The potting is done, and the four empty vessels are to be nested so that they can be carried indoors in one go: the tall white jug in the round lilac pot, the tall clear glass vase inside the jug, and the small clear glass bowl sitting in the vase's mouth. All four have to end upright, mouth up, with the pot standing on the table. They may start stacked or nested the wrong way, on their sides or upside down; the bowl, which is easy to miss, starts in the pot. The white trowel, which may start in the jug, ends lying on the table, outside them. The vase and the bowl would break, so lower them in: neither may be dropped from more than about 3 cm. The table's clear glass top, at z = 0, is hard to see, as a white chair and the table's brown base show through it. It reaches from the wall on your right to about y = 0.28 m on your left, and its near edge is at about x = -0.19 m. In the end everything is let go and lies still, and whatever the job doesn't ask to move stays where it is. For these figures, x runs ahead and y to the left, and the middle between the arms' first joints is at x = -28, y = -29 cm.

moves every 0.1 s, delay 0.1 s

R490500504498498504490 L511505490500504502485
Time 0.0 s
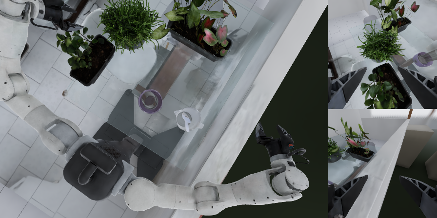C587 R618702242509559580599502487080e544692165 L398701366552582522542497409080e344673280

R479501508495496508490 L521509481501508504485
R476499511494495510494 L526510476502510505492
R486497508497497506500 L515506485501506503500
R486496509498498505489 L515507485501506503485
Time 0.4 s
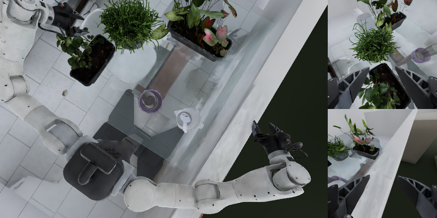C587 R610703245498565576599512492070e545689167 L406705358550585518532501405066e343674279

R479500509495497508489e500481502 L521510481501508505485
R475499511494495509494e499472502 L526511476501510506491e501492499
R490493502496498504500 L516507485501506503500e501491498
R493491501495501502492 L514505486501506503487
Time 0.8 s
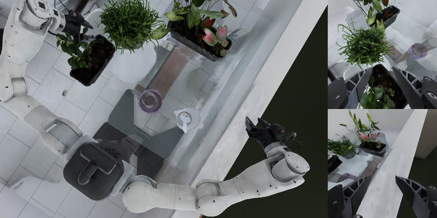C587 R602705248487570570597523496060e545684169 L413708351547587514523503403051e343673279

R485497507492502504492 L521508481501509505488
R479499511490501505500 L527510476501511506493
R487496508495499502500 L516508485501506503500
R492495506494501499500 L515508485501506503492
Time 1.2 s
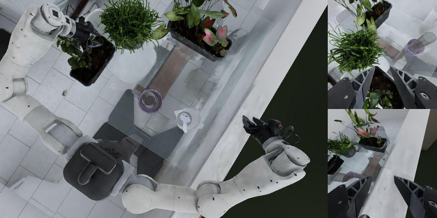C587 R597706250484577562596528490052e544678170 L421711344543590510512506401039e345670279

R490500505490504500500 L521510480501508504492
R487502508489503500500 L526511475501510506495e510484503
R492498506494501500500 L516507485500507504500e508485501
R495495504494503498495e491466503 L514506486501507504495
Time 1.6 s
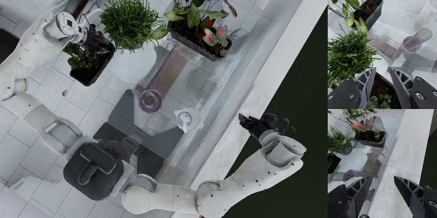C587 R593707252485584553595527483052e543672172 L429715337539592506501507400031e347667280

R495498504491505497495e485453508 L520509482501508504500
R494497503488506496500e480449516 L526512475501510506500
R497490503492504496500e484462514 L516508485501506504500
R498490503492504495500e484468516 L516507485501506503500
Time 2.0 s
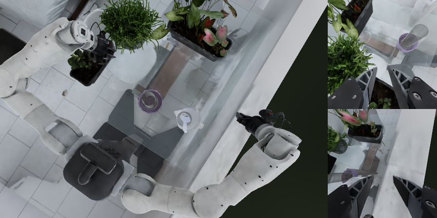C587 R591709253488589544593525475048e539660176 L437718330534594504489508401027e352663282

R497496504490505495500 L521509480501508504500e516483503
R494499505489505495500 L526512474501511506500e522479505
R495498505493502497500 L514507486501506504500
R496499503492502497500 L515508486501506503500
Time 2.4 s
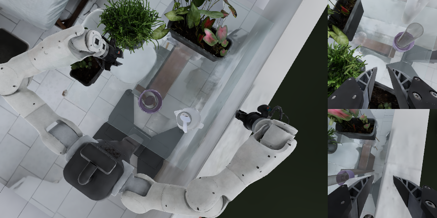C587 R589709254495594533592517465048e532649184 L445721322529596502478508403027e358657284

R497502502490505496500e479484531 L521510481501509505500
R495502503489506495500 L525512474501511506500
R495499504493502496500 L515507485501506503500
R493502502492502498500 L515508485500506503500e521485500
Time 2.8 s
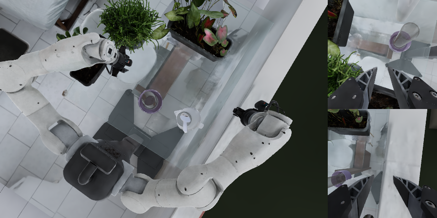C587 R588709255502598521590508457048e524644196 L453725314523597500466508406027e367653286

R491505499490505499500e476497537 L522510481501508505500e530481500
R490506501488505497500 L524511478502510506500
R493503502491502497500 L515507485501506503500
R486506500492503500500e480503527 L515507485500506503500
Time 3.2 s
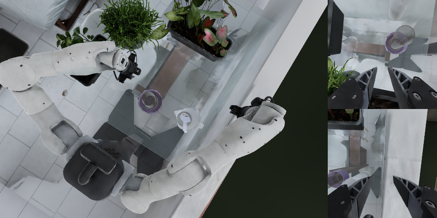C587 R585711254504599510587502451048e517643206 L461728308518598499457507410027e376648286

R481509495490505501500e474505533 L521509480501508505500e533488498
R477511495487505500500 L526512476501510506500e541486496
R485508499492502500500 L515508487501506504500
R480509495494501502500 L514508487501506503500
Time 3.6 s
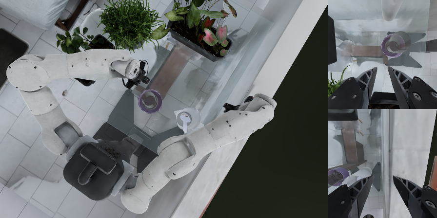C587 R579713252503600498584496445048e508645217 L469732300512599499447505415027e388645286

R472510488495503505500 L521509482501508504500
R467509487495503506500 L526511476501510505500
R479504492497502503500 L516507485500507503500
R479504491499501504500 L516507484500507503500e527494491
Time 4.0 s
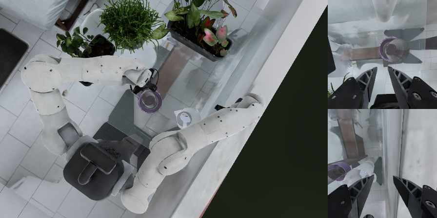C587 R568718248496600491582498443048e502644220 L476735293506600499438503422027e400644285

R472507487500501507500 L521509481501508504500e536495488
R467508485501500508500 L524511478502510506500
R479504492501500505500 L516507486501506504500
R479503491501500505500 L507503495
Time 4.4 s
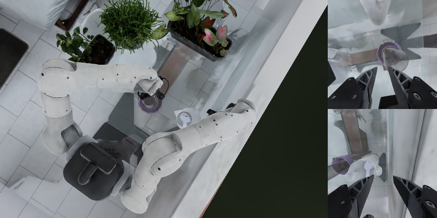C587 R557721243487599491581506442048e496640219 L485739285499600500429500430027e412643281

R472506488501500507500
R469507486501501508500
R479504491501500505500
R483503493501500504500e497490490
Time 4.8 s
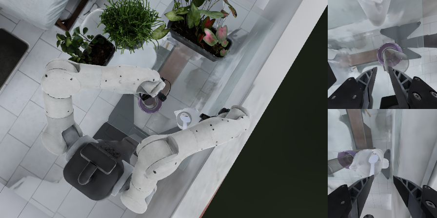C587 R548723238478597492580513442048e493637218 L485739285500600500429500430027e414643281

R483503493501500504500e498490489 Le501495495
R484503492502501505500 Le501495495
R488502493501501504500 L500499502
R490502495501500503500
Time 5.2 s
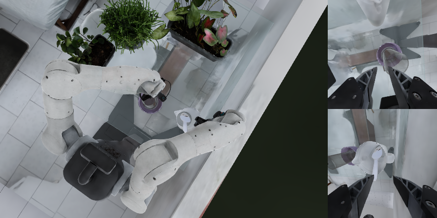C587 R542725235473596493579519442048e492634215 L485739285499600500429499430027e414642280

R491502496
R493502497500500502500
R494501498
R495501498500500501500
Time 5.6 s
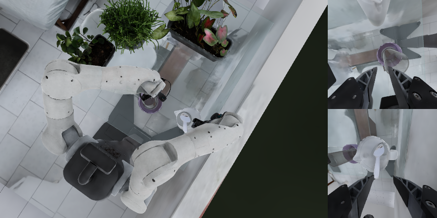C587 R539725234470595494579521442048e491633214 L485739285499600500429500430027e414642280

R495501498501500501500
R495501498501500502500
R495501498
R497501499 Le501496496
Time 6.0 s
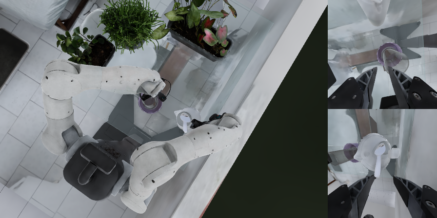C587 R537726233468595494578523442048e491633214 L485739285499600500429500430027e414642280

Le500496496
hold
hold
hold
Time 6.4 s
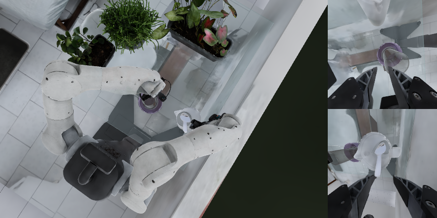C587 R536726233468594495578523442048e490632214 L485739285499600500429500430027e415642279

hold
R495503500499494496500 L496515498
R490506500498488493500 L492529498
R490503501499491495500 L491524497
R491502500499492494500e483494497 L495521498
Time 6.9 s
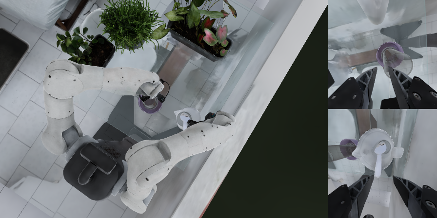C587 R534728233473596491584519450048e485632214 L484745285500600501429500430027e415644281

R490504499498488492500e479493495 L499525500
R485505501498485492500 L498519498
R486506501498486491500 L498507498
R490511499499491494500e490493491
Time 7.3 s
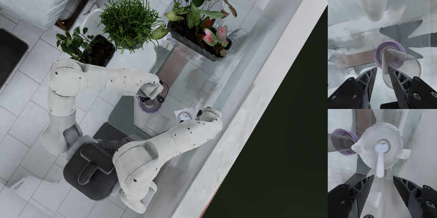C587 R529731233488598484594507467048e477630213 L483752285499600500429500430027e416647283

R494513497499496497500e506492488
R495511498500499500500
R497507498
R499507498e511496492
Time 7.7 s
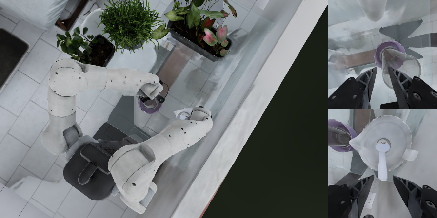C587 R527735232492598483596503471048e476628211 L483752285499600500429500430027e416647283

R499508498e514495491
R497507499
R499505499
R499506499 Le501496496
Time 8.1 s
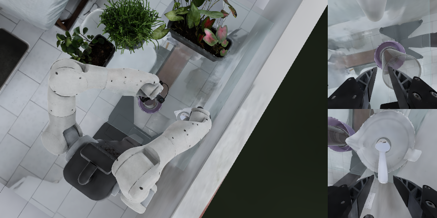C587 R527737232492598483596503472048e479627209 L483752285499600500429500430027e416647283

R499506498e509498495 Le502496496
R499506498e510498494
R498505499
R499502499
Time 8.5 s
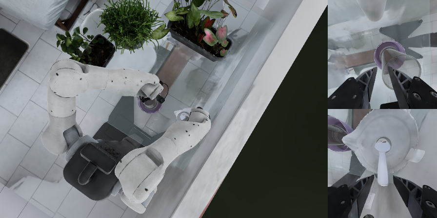C587 R527739232492598483596503472048e482627209 L483752285499600500429500430027e417647282

hold
hold
hold
hold
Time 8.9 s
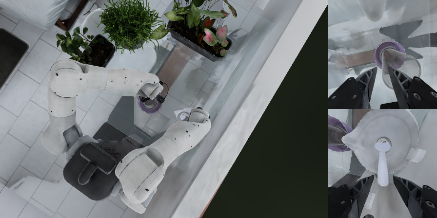C587 R527740231492598483596503472048e482627209 L483752285499600500429500430027e417646282

R500501500500500500460 L500500500500500500473
R500501500500499500460 L500500500500500500473
R500500500500499500468 L500500500500500500487
R500500500500500500477
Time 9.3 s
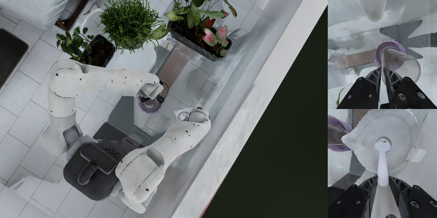C587 R527740231492598483596503472024e482627208 L483752285499600500429500430004e417646282

R500500500500500500477
R500500500500500500477
R499485497 L500485500
R499470494 L500471500
R504458493502495498490 L500459503
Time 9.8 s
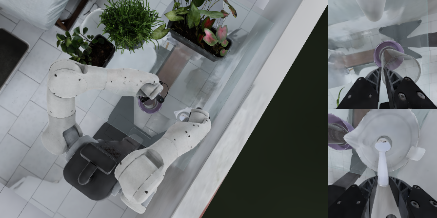C587 R526736230491598482596503472024e481626206 L482749284498600500429499430004e416645281

R507453492504491497490 L498454505
R509455493505489497490 L488468513
R510460494505488496490 L479484520
R509466495504488497490e487492476 L473494520
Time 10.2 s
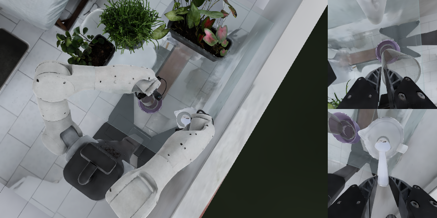C587 R529720226497599484599501486024e477620194 L479736288499600500428500430004e409638278

R509466495504488497490e487494478 L473496520
R511464493504488496490 L472498521
R510465494504489496490 L472499520
R511465494504489496490 L472499519e472504506
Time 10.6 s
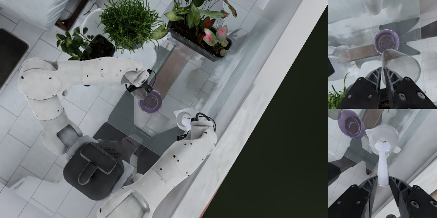C587 R532707223503599487600498504024e473617184 L468735296499600500429500430004e399637279

R511464494504487496490 L471499520e471505506
R510465494505488496490 L473499519
R510465494505489496490e501499471 L473499519
R511464493504488496490e503499471 L472499521
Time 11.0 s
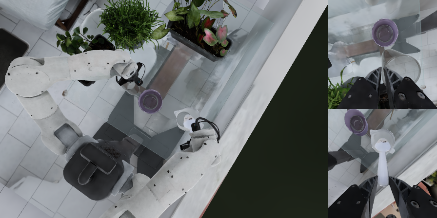C587 R535694220509599492597493522024e471616175 L456735304499600500428500430004e389638281

R509466495504488497490 L473499520
R505480497503494498490 L473499520
R503492499 L473499520
R502498499 L474499519
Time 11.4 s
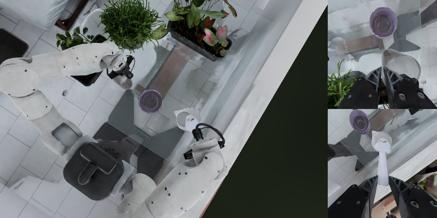C587 R538684218513599497593489534024e471616168 L445735312499600500428499430004e380640281

R501498500 L484498512
R501498500 L488498510
R501498500 L488498510
L487499510
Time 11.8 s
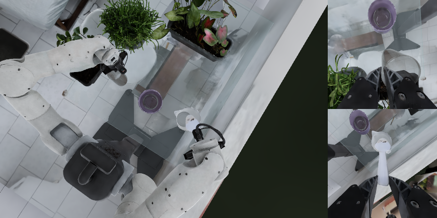C587 R538684218513599498593489534024e471616168 L437735318499600500429499430004e375641280

L490499508
L492499507
L493499506e492505501
L494499504e493504501
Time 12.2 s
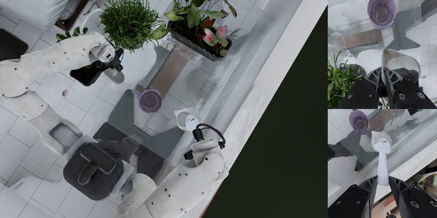C587 R538683218513599498593489534024e471616167 L433735321499600500429499430004e373642280

L497499503
L496499503
L496499504
L496499504
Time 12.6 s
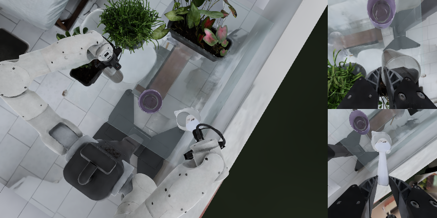C587 R538683218513599498593489534024e471616167 L432735322499600500429499430004e371643281

L497499503
L498499502
hold
hold
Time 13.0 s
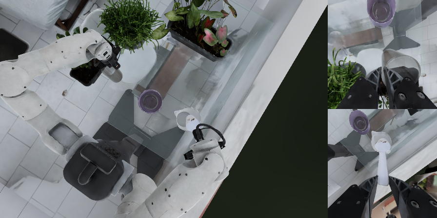C587 R538683218513599498593489534024e471616167 L431735323499600500429499430004e370643281

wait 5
R487505506505496505490
R474511512510492509490
R479509509507493507490
R479510509507493507490
R473515513510492509490
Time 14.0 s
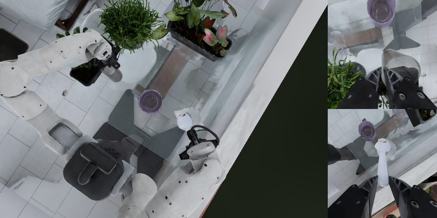C587 R531686221504600508591493540024e472617162 L431735323499600500429500430004e370643280

R477513509507494508490
R479516508506494507490e515505481
R477523510507493507490e518506479
R472527510508493509490
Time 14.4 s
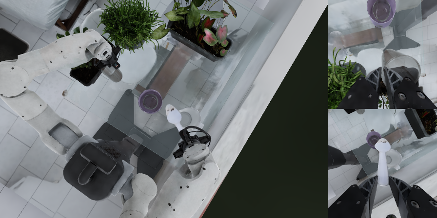C587 R521694226492598519587497549024e477618154 L431734323499600500429500430004e370643280

R482516506505496506490
R485518504504496505490
R482525507506495505490
R476531507505495507490
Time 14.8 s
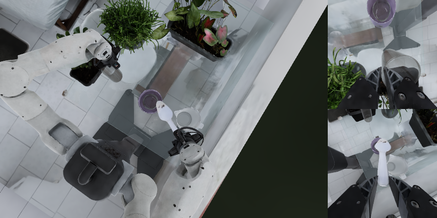C587 R516701228485596526584499554024e481620150 L431734323499600500429500430004e370643280

R484520504503497505490
R485521503503496505490e517505495
R483528506505496505490e522506495
R478534505504495506490
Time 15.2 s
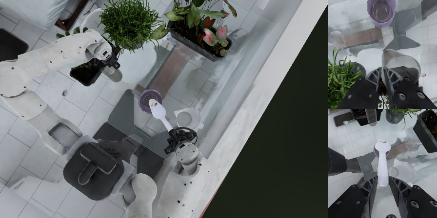C587 R510710231478593531581500558024e486621149 L431734323499600500429500430004e370643280

R484522503502497505490
R484522502502497505490
R482527505504496505490
R477534503503496506490
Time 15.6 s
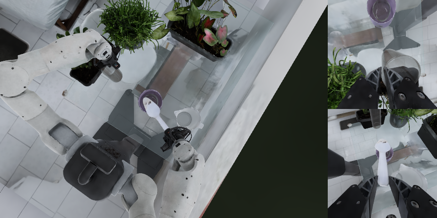C587 R503722233471589535578501563024e494623149 L431734323499600500429500430004e370643280

R484523501502497504490
R483522500502497505490e523509504
R482527504504496505490e530511507
R475532503504495507490
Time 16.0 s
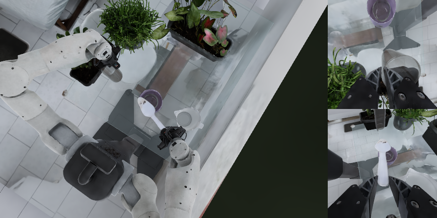C587 R498730235467586538576501566024e502625152 L431734323499600500429500430004e370643280

R482522500501497505490
R482522499501498505490
R480527503504497505490
R474532501503496506490
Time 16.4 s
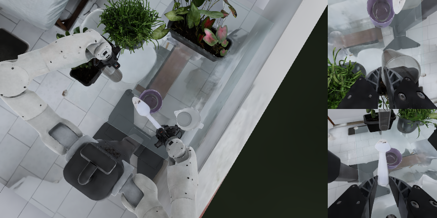C587 R491742237460582541572500569024e512630158 L431734323499600500429500430004e370643280

R481522499501497505490
R480522498501497505490e525518514
R478526502504497505490
R473531500503496507490
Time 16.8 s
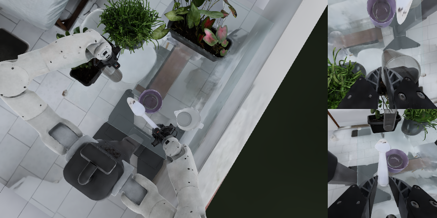C587 R486750238456579543569500572024e521635164 L431734323499600500429500430004e370643280

R481521497501497506490
R482522498501498505490
R480526502503498504490
R474531499502497506490
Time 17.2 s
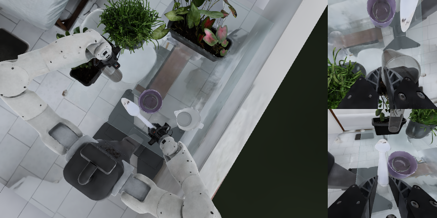C587 R479759239449574544566500576024e530644172 L431734323499600500429500430004e370643280

R482522497501498505490
R482522497501498505490e515531515
R479526502503497505490
R475531500503497506490
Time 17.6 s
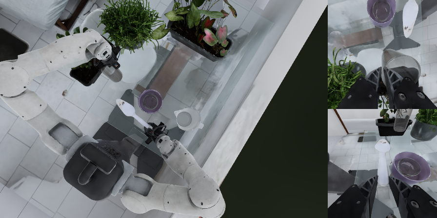C587 R472769240444569545562499578024e536656181 L431734323499600500429500430004e370643280

R483522496500498504490
R484524495500498504490
R483528500503497504490
R481532497501497504490
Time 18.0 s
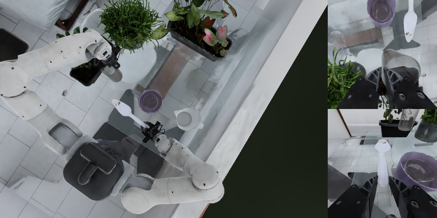C587 R465778241439564546559498580024e540668189 L431734323499600500429500430004e370643280

R487520496499498503490e503526507
R492516496e503521502
R498517499
R498518498
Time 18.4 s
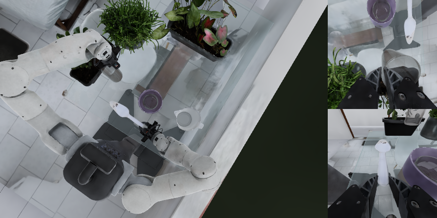C587 R462787240436562545557500582024e541679194 L431734323499600500429500430004e370643280

R497515499
R496511499
R497507499
R497506500
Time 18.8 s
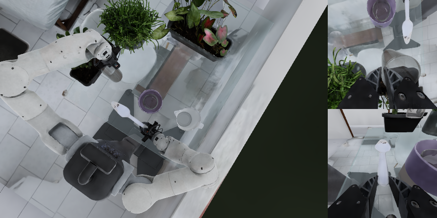C587 R461793240436563545557500582024e540684196 L431734323499600500429500430004e370643280

R498506501
R498506500
R498506500
R498506500
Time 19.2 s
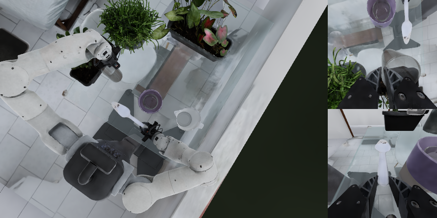C587 R461795240436563545557500582024e540687197 L431734323499600500429500430004e370643280

R499504500e501507497
Re501505496
hold
hold
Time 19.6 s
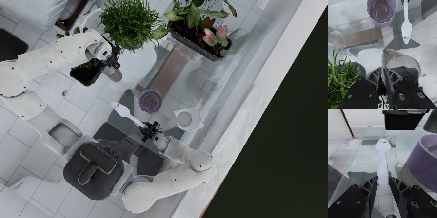C587 R461796240436562545557500582024e540688197 L431734323499600500429500430004e370643280

hold
R499500500501501500522
R499500500501500500522
R499500499500500501517
hold
